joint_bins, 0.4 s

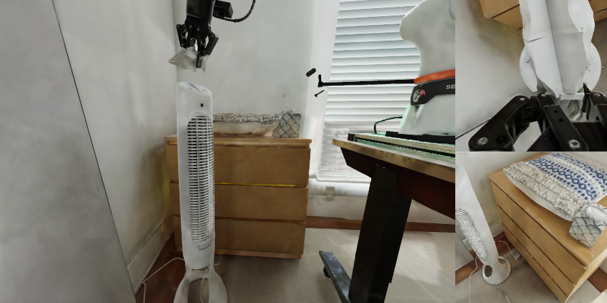R joints 17 21 -10 -103 -25 137 -57, 709 28 279, 30 -32 -90, -93 12 -36, 34. Camera 492 550 93, 19 -96 -20, -98 -20 0

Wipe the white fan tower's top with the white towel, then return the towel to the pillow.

126 132 128 129 128 131 128 0
